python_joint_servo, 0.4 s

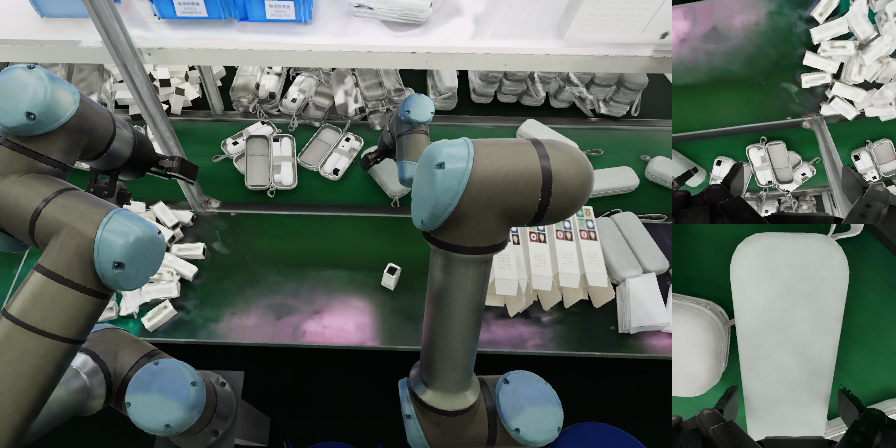R joints 93 -56 102 -154 -80 -28, 670 -88 19, 28 19 -94, -56 83 0, 88. L joints 66 -130 117 -100 -85 -13, 343 324 374, 38 -6 -92, 15 99 0, 87. Camera -92 14 964, 50 1 -86, 3 -100 0
right.servo_j([1.628, -0.978, 1.783, -2.687, -1.398, -0.496])
right.gripper.move(0.088)
left.servo_j([1.154, -2.262, 2.050, -1.754, -1.480, -0.236])
left.gripper.move(0.087)

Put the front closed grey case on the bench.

right.servo_j([1.630, -0.974, 1.785, -2.699, -1.400, -0.494])
right.gripper.move(0.044)
